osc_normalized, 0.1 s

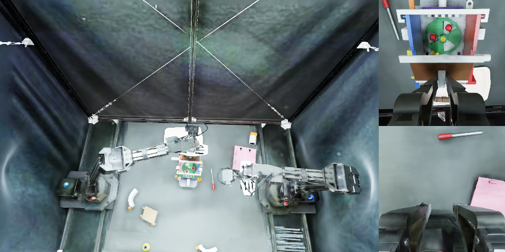R 26 -263 171, 0 -1 -100, 100 0 0, 32. L 155 -7 184, 18 -2 -98, 6 100 -1, 10. Camera -212 12 1254, 44 -1 -90, 2 -100 2

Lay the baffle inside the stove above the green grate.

[0.000, 0.000, 0.000, 0.000, 0.000, 0.000, 0.00, 0.002, 0.002, -0.013, 0.000, 0.000, 0.000, 1.00]
